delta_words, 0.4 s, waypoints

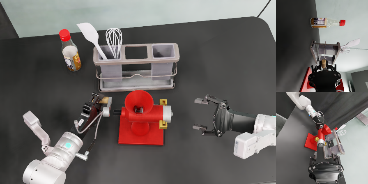R 158 696 328, -86 35 37, 2 -71 70, 62. L -108 758 399, 42 16 89, 1 -99 17, 19. Camera 841, 0 87 49, 100 0 0

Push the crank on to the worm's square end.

R right 0 close 1 L right 13 down 1 near 1 tipaway 0 close 19
